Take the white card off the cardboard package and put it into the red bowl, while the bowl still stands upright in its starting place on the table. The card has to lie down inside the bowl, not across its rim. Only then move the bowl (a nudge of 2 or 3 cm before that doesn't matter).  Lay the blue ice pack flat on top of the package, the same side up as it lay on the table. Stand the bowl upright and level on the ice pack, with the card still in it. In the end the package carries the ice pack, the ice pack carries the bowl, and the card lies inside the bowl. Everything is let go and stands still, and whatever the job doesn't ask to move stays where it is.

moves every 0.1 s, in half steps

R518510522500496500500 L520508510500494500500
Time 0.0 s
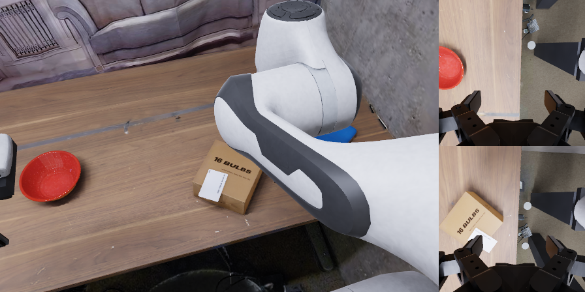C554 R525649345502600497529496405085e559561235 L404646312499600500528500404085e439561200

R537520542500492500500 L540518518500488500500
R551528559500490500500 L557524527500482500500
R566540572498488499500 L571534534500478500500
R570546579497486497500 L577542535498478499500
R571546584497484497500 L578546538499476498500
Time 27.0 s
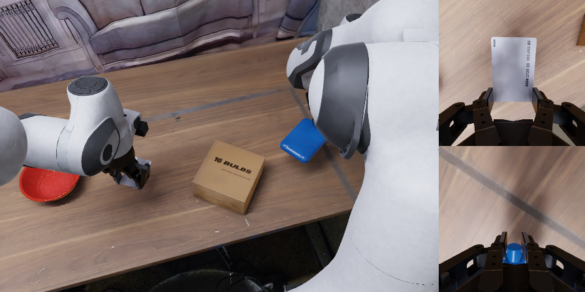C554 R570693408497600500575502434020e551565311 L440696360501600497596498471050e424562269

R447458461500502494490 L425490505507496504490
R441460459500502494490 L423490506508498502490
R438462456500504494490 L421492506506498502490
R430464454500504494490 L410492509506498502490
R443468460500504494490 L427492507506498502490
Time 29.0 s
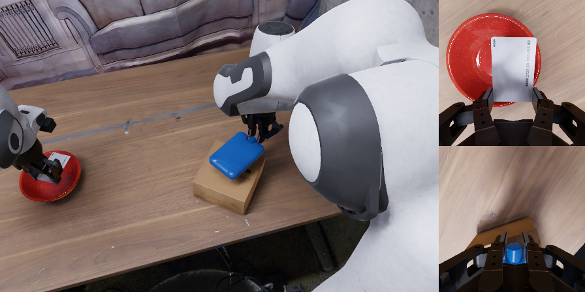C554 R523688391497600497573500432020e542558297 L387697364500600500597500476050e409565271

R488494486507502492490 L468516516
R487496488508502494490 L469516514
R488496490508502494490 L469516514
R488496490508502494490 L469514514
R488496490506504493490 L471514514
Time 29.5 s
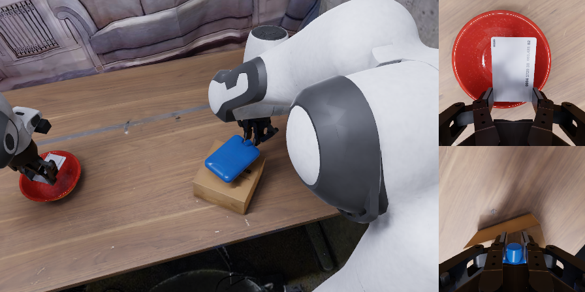C554 R521689390497600497573500432020e542558297 L383699364501600500597499476050e407567273

R488496492506504493490 L471514514
R490494493506502493490 L475512513
R495494496506502493490 L479510515
R499492498506502493490 L483506514
R502492499508502494490 L486504512
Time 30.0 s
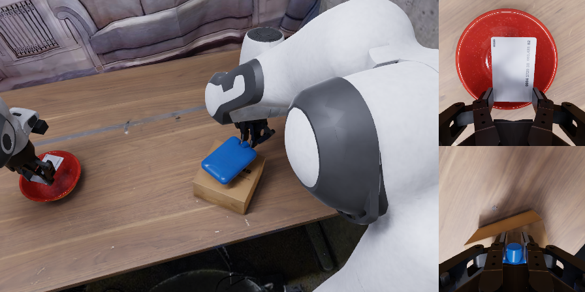C554 R519690389497600497573500431020e541558297 L381700364501600500597499476050e406568274

R502492499508502494490 L486504511
R502492499506502493490 L486504511
R501492496506502495490 L489504509
R501490496 L491504508
R501490496 L496504505
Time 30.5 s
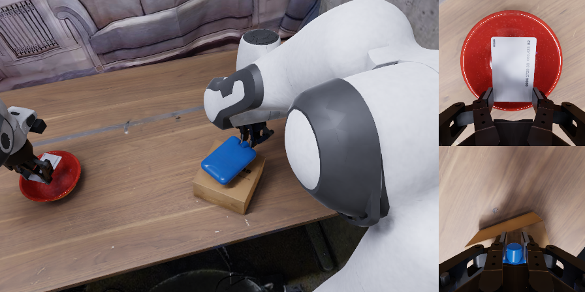C554 R519690389500600500572500431020e541558296 L379701365500600500597500476050e405568275

R503492497 L501502504
R503494497
hold
hold
R501504502
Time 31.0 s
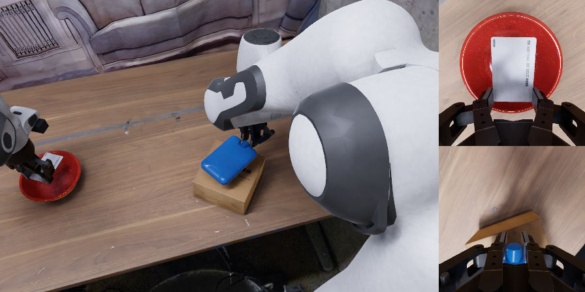C554 R519688389500600500572501431020e542558294 L380701366500600500597500475050e405569275

R503504503
R503504503
R501504502
R501504502
R499504502
R499504502
R499504502
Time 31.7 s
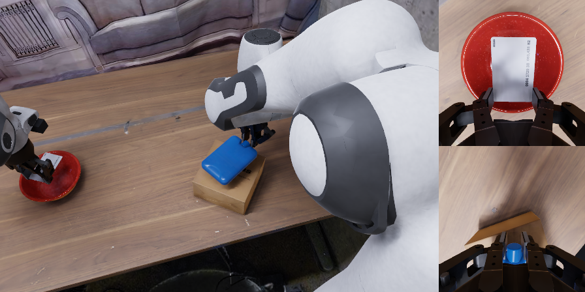C554 R519688389500600500572501431020e542558295 L379701366500600500597500476050e405569275

R499504502
R499504502
R499504502
R499504502
R499504502
R499502504
hold
R499500504
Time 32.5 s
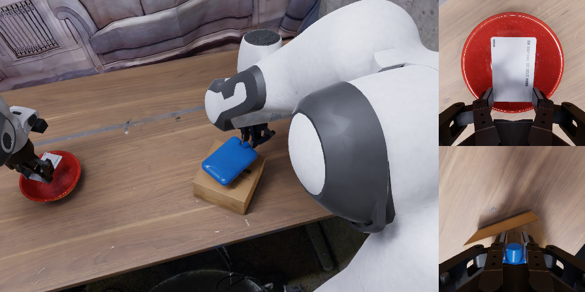C554 R519689388500600500572500431020e542558295 L379701366500600500597500476050e405569275

R499498504
R499498504
R499512504 L500522500
R497524503 L500542500
R498534501 L501556502
R498536499 L501564504
R498532499 L498564508
R499524498 L497558510
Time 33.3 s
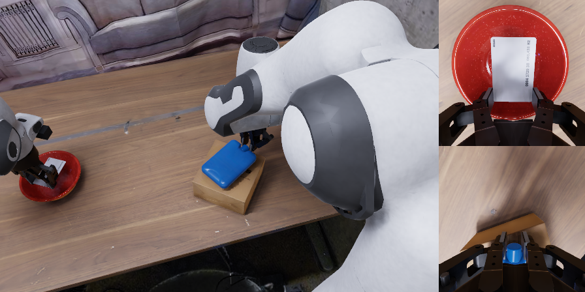C554 R519694389500600500572500431020e541559298 L380707365499600500597501476050e404571277

R499516498 L495550511
R499510498 L494540513
R499508498 L494536515
R499510498 L492534514
R499512498 L491536516
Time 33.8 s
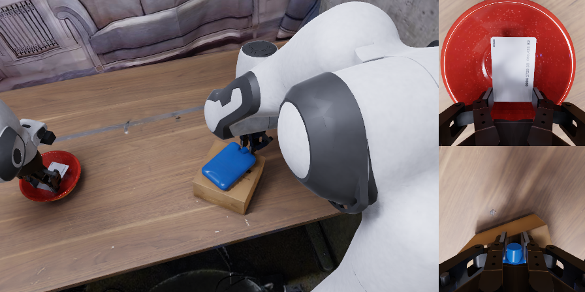C554 R519696389500600500572500431020e540560300 L380712365500600500597500476050e403573280

R499512498 L491534516
R499510498 L491530516
R499506498 L493526517
R499506498 L491522516
R499506498 L492518514
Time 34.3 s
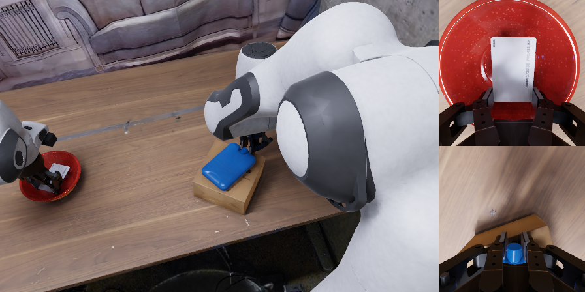C554 R519697389500600500572500431020e540560301 L380714365500600500597500476050e402574281

R499506498 L492518514
R499506498 L492518514
R499506498 L494518513
R499504498 L495514509
R499504498 L498510506
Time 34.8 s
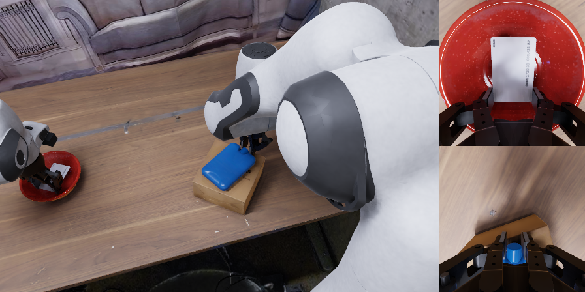C554 R519697389500600500572500431020e540560301 L379716367500600500597500476050e402576283

R499504496
R499504496
R499504496 L501492498
R499504496 L501492498
R499504496 L501494496
R499504496 L501494496
R499504496 L501494496
R499504496 L501494496
R499504496 L501494496
R499504496 L502494494
R499504496 L502494494
R499504496 L502494494
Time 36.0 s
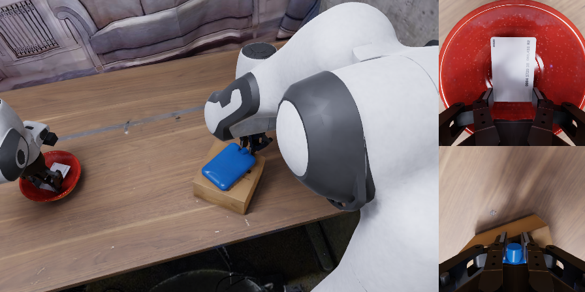C554 R519697389500600500572500431020e540560301 L379716368500600500597500476050e401577283

R499504496 L502494494
R499504496 L502496494
R499504496 L502498492
R499504496 L502500494
R499504496 L501502496
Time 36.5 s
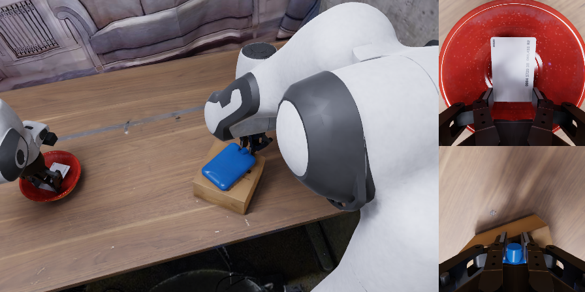C554 R519697389500600500572500431020e540560301 L379716367499600500597500476050e402576283

R499504496
R499504496
R499504496
R499504496
R499504496498500499520 L499500502500498500514
R499504496498500499520 L499500502500498500513
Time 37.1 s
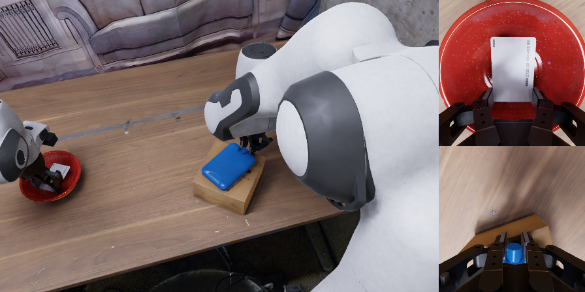C554 R519697389500600500572500431024e540560301 L379716367500600500597500476052e402576283

R499504496498500499520 L499500502500498500513
R499502498498500499512 L499500502500500500509
hold
R499492502
R499492502
R499492502
R499492502
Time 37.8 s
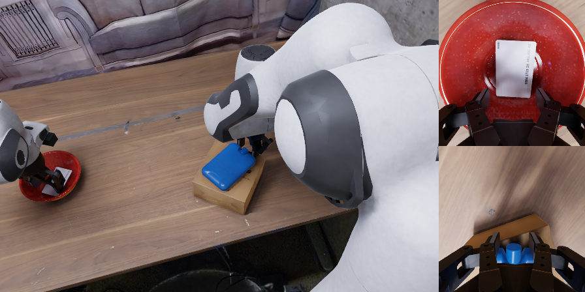C554 R518698389500600500573500431040e540561302 L379716367500600500597500477063e402576283

R500492500
R501494498
R508474502 L499472502
R515454506 L499444502
R538428511 L494416505497500489500
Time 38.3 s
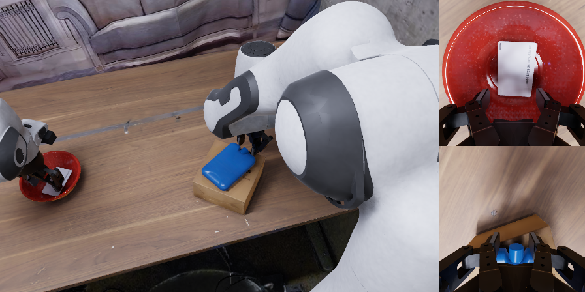C554 R519696390500600500572500431040e540560301 L379713367499600500597501477063e402575282

R561406514 L493398504494500477500
R581410509 L475414515495502467500
R593422503 L457438525496502465500
R585444494 L452470529497502468500
R586460490 L447498538496502465500
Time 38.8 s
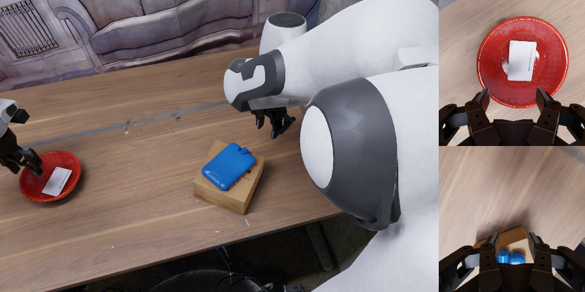C554 R532682394500600500571500430040e545557294 L372697368512599495597487479063e400573277

R588470486 L450516550497504462500
R582476485 L456528556496504463500
R586476484 L453538561499502462500
R589474483 L454544563499502460500
R582474483 L459544561499502462500
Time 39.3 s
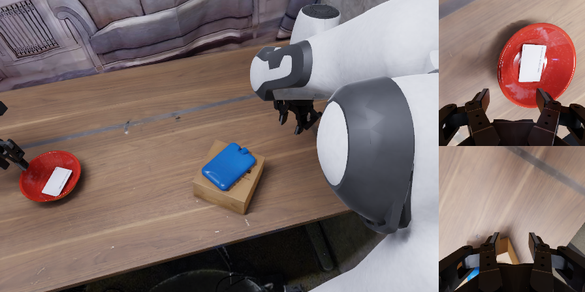C554 R547678394500600500571500429040e548556291 L363698373528596490593471480063e391583283

R576474483 L477552549501502467500
R565476484 L494558540504502472500
R555478485 L512556529505502476500
R546482487 L519548520504502478500
R539484489499494498500 L518536518506502481500
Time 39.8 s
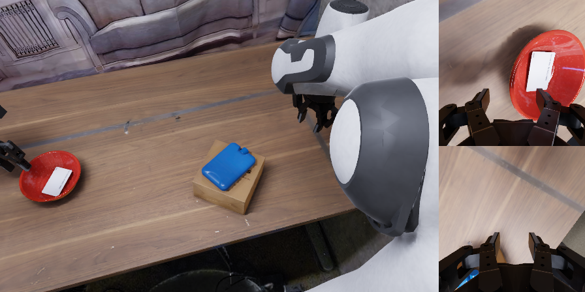C554 R558675393499600500571501429040e550556289 L361707377537592488590462481063e385594288

R526488489499494498500 L514528517505502483500
R518490489499494498500 L512524514506500485500
R512492489 L512524514506500487500
R510492488 L515526513508500488500
R510492488 L515528513508502488500
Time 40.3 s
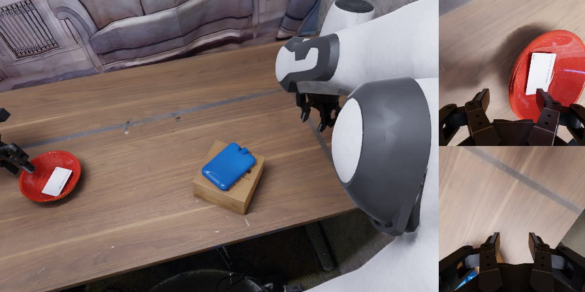C554 R559675393499600500571501430040e550555288 L362710376539591487589459481063e384596289

R510492488 L515528513507502490500
R509492490 L511524514507500490500
R506494493 L508520515509500490500
R504498495 L506516516509500490500
R501502496 L506514516509500492500
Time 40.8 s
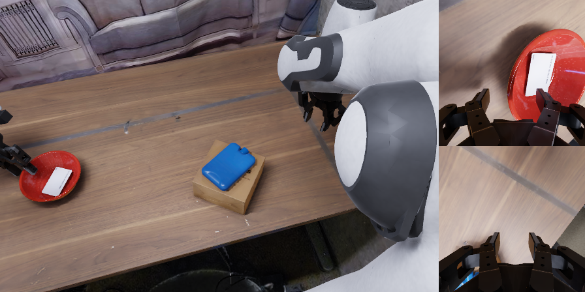C554 R561673392500600500573500431040e551555287 L363711376540591487589458481063e384597290

R499504496 L506514516509500492500
R499504498 L504514514509500492500
R499504498 L502512509506500493500
L498506506
L497502503
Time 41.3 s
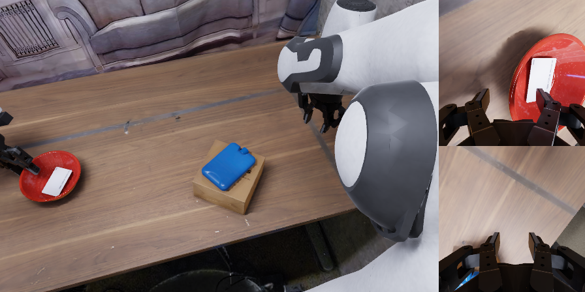C554 R561674391500600499573499431040e551555287 L364713378543590490587456479063e383598289

L499496504
L501496502
L504496501
L502498499
L501498496
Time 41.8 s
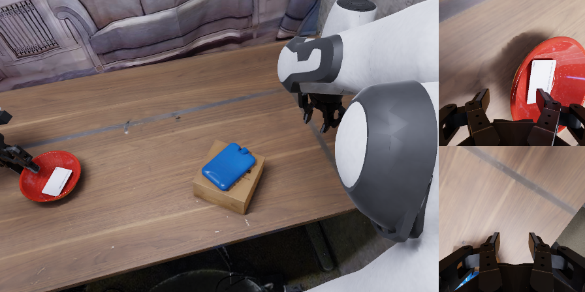C554 R561674391500600499573499431040e551555287 L364713379543590491587456479063e382599289

L501500496
L501500496
L501500496
L501500496
L501500496
L499500496
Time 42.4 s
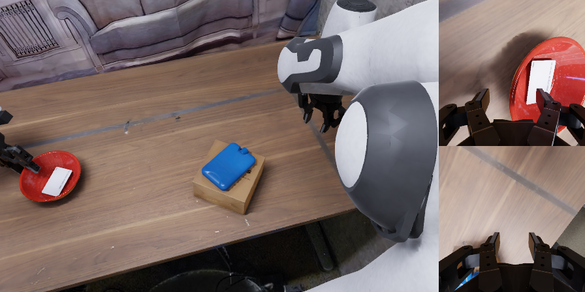C554 R561674391500600499573500431040e551555287 L364713379543590491587456479063e382599290

L499500496
L497500495
L497498497
hold
hold
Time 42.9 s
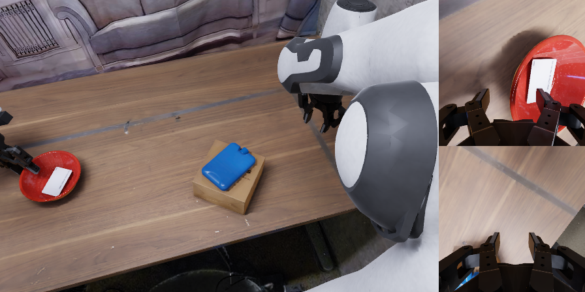C554 R561674391500600499573500431040e551555287 L364713378543590490587456479063e382599290

hold
hold
L500496500500500500460
L500496500500500500460
L500498500500500500460
L501498498500500500460
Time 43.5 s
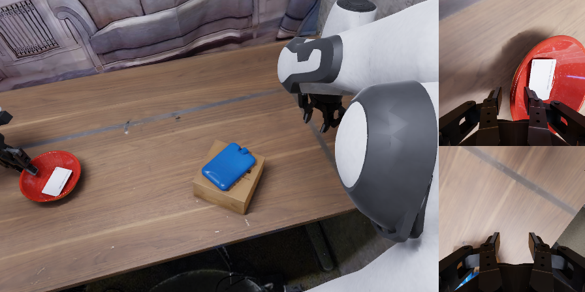C554 R561674391500600499573500431040e551555287 L364713378543590490587456479026e382599290

L501498498500500500469
L501498498500500500478
L501498498500500500488
L500500500499500502491
L500500500500500500491
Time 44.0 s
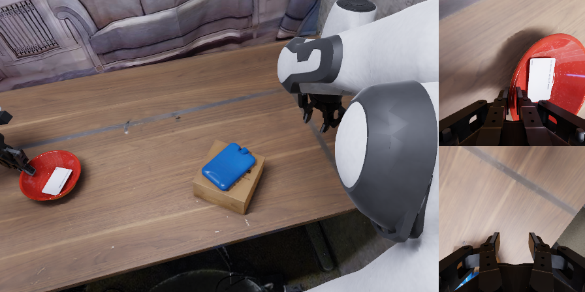C554 R560674391500600499573500431040e551555287 L364713378543590490587456479009e383598289

L500500500500500500491
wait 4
L509478498
L517454499
L552428499
L585408496
L606408494
L612418488
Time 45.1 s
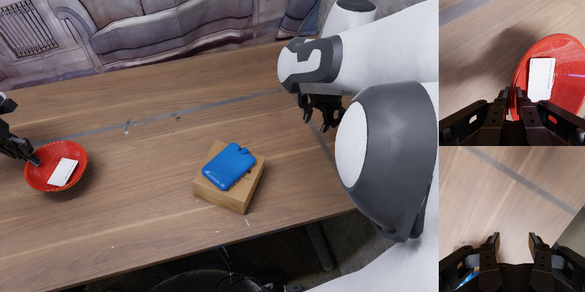C554 R560674391500600499573500431040e551555287 L373702380543590490587456478009e387591288

L607432484
L574458484
L569466487
L569468491
L581462495
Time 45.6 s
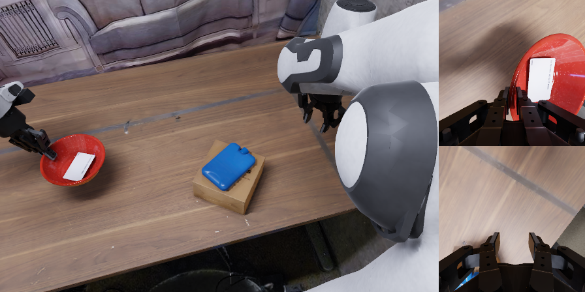C554 R560674391500600499573500431040e551555287 L388693379543590488587455478009e395582285

L566468497
L570464496
L574460497
L585456496
L566464497
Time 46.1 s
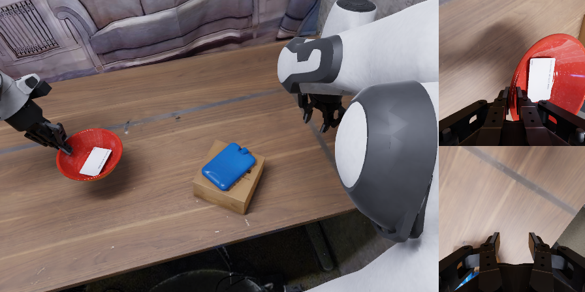C554 R560674391500600499573500431040e551555287 L401686379543589488587455478009e400577282

L570464496
L574464497
L584462498
L566470497
L572472496
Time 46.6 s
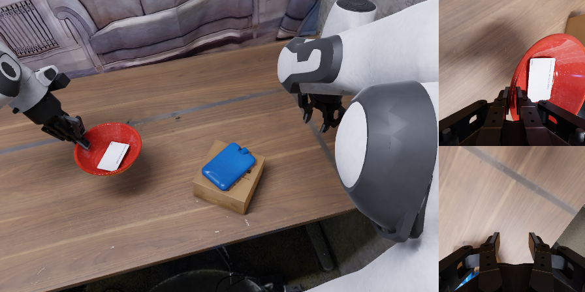C554 R560674391500600499573500431040e551555287 L414680379543589488587455478009e405572280

L576472498
L586470499
L568478497
L573478499
L578480498
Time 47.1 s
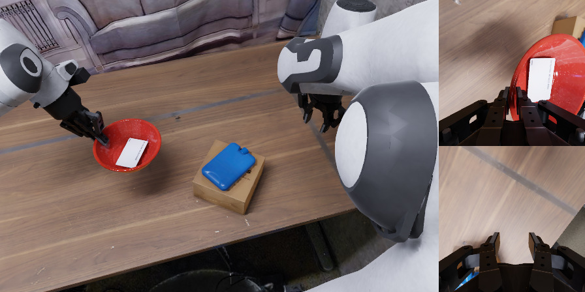C554 R560674391500600499573500431040e551555287 L427676379543589488587455478009e410569278

L590480500
L570484498
L576486498
L578488498
L588488499
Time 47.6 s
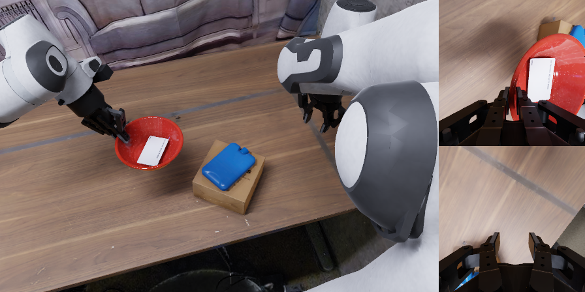C554 R560674391500600499573500431040e551555287 L441674379543590488587455478009e415568278

L569490500
L575492499
L580494499
L590494500
L571494500
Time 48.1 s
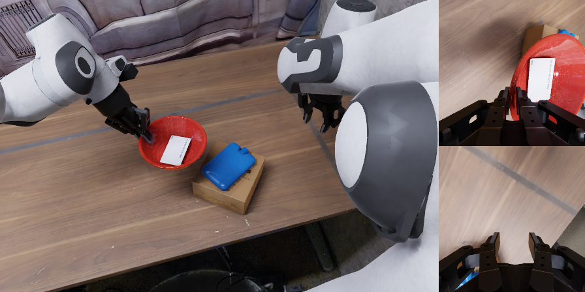C554 R560674391500600499573500431040e551555287 L456674379543590488587456478009e419567278

L575494499502496499491
L579494501
L589496502
L570498502
L577500502
